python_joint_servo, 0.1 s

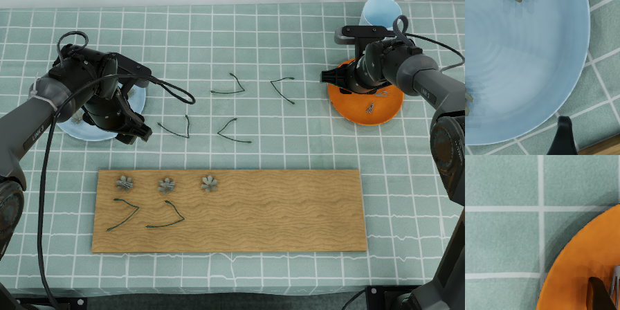R joints 8 120 -72 -5 29 8, 438 -254 17, 34 -1 -94, -4 -100 0, 17. L joints -18 109 -69 0 56 10, 327 180 67, 1 -1 -100, -53 -85 1, 43. Camera -2 10 847, 34 -3 -94, -3 -100 2
right.servo_j([0.140, 2.096, -1.255, -0.091, 0.499, 0.147])
right.gripper.move(0.017)
left.servo_j([-0.321, 1.895, -1.208, -0.007, 0.975, 0.181])
left.gripper.move(0.043)

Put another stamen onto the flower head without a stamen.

right.servo_j([0.142, 2.096, -1.253, -0.112, 0.497, 0.170])
right.gripper.move(0.018)
left.servo_j([-0.120, 1.954, -1.313, 0.014, 1.024, 0.527])
